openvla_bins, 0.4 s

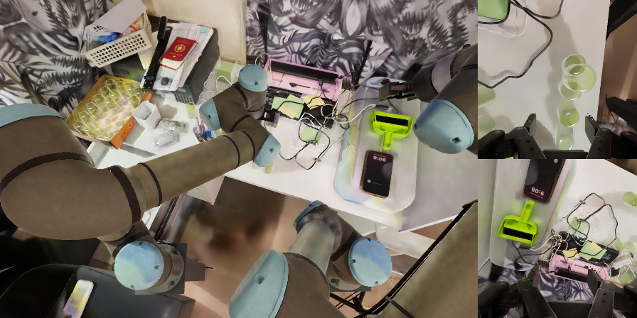R 397 -159 630, 2 -4 100, -100 4 2, 67. L 39 -73 908, 1 43 90, -25 87 -42, 67. Camera 937, -2 -43 -90

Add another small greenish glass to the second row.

128 128 128 128 128 128 194 80 82 179 128 112 95 194
